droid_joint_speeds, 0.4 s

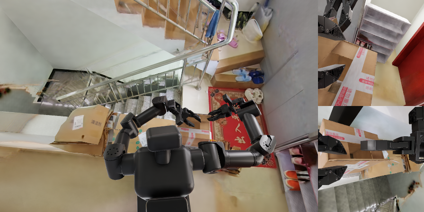R joints -2 -74 6 -87 -36 12 90, 344 -377 300, -9 77 -63, 93 -17 -34, 27. L joints -56 0 -69 -65 -15 -37 -55, 309 -282 290, -33 -75 -56, -23 65 -73, 57. Camera -124 17 1450, 46 -2 -89, -6 -100 -1

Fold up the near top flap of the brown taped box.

[0.00, 0.00, 0.00, 0.00, 0.00, 0.00, 0.00, 1.00, 0.05, -0.03, -0.05, 0.07, -0.09, -0.03, 0.10, 0.45]
